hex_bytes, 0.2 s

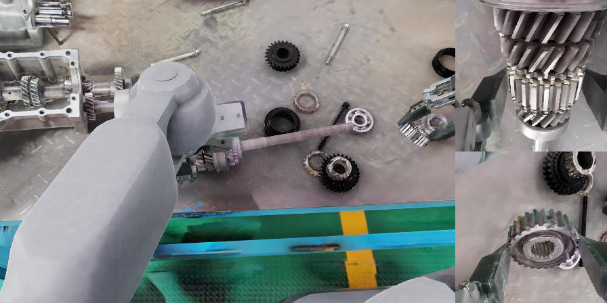R 316 620 327, -50 86 -6, -84 -46 30, 57. L -75 681 305, -5 96 26, 16 26 -95, 56. Camera 710, 0 91 42, 100 0 0

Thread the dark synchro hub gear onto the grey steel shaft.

7D485E8157438D8A91D05800800800800800800D20
